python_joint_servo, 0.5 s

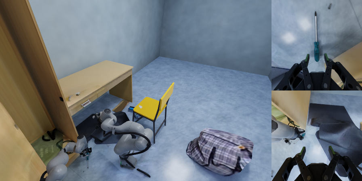R joints -4 -62 -7 -161 -3 127 -6, 350 -367 389, 47 -1 -88, -1 -100 1, 90. L joints 4 57 -59 -101 57 122 152, 446 -164 48, 0 -1 -100, 75 66 -1, 64. Camera -469 442 1590, 33 -77 -55, -92 -39 0
right.servo_j([-0.076, -1.085, -0.119, -2.803, -0.047, 2.214, -0.102])
right.gripper.move(0.090)
left.servo_j([0.069, 0.993, -1.038, -1.765, 0.998, 2.127, 2.652])
left.gripper.move(0.064)

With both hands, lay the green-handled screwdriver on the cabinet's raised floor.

left.servo_j([0.054, 1.027, -1.032, -1.749, 1.033, 2.118, 2.644])
left.gripper.move(0.056)
